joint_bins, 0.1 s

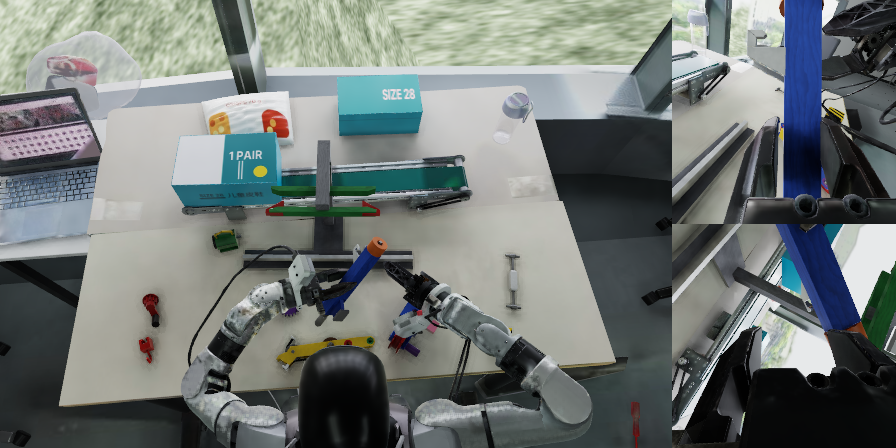R joints -47 -103 39 -37 -13 -6 6, 296 -99 211, 71 61 -36, 0 50 86, 46. L joints -42 50 -25 -13 -68 27 -31, 291 -12 174, 26 -96 -8, -93 -27 25, 24. Camera -30 8 1063, 45 0 -90, -3 -100 -2

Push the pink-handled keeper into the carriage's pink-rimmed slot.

132 121 132 126 141 127 122 146 127 122 126 130 130 124 126 0
